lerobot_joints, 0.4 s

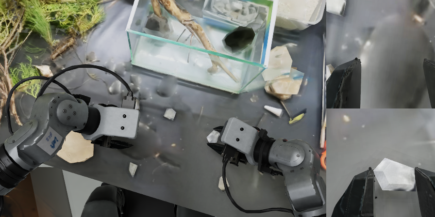R joints 1 -44 5 -20 8 27 57, 213 -138 36, 28 65 -71, 91 -40 -2, 28. L joints -40 50 -41 -18 -10 37 -63, 222 34 56, -10 -64 -77, -99 13 1, 43. Camera 149 7 713, 18 -6 -98, 0 -100 6
{"right_j1.pos": 0.9, "right_j2.pos": -44.0, "right_j3.pos": 4.9, "right_j4.pos": -19.6, "right_j5.pos": 7.8, "right_j6.pos": 26.8, "right_j7.pos": 57.3, "right_grip.pos": 35, "left_j1.pos": -40.2, "left_j2.pos": 50.1, "left_j3.pos": -40.8, "left_j4.pos": -18.3, "left_j5.pos": -9.5, "left_j6.pos": 36.7, "left_j7.pos": -63.4, "left_grip.pos": 54}

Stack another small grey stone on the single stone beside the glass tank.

{"right_j1.pos": -4.4, "right_j2.pos": -41.3, "right_j3.pos": 9.0, "right_j4.pos": -21.9, "right_j5.pos": 6.5, "right_j6.pos": 34.0, "right_j7.pos": 54.5, "right_grip.pos": 1, "left_j1.pos": -45.4, "left_j2.pos": 49.9, "left_j3.pos": -47.6, "left_j4.pos": -13.2, "left_j5.pos": -5.6, "left_j6.pos": 22.0, "left_j7.pos": -73.3, "left_grip.pos": 60}
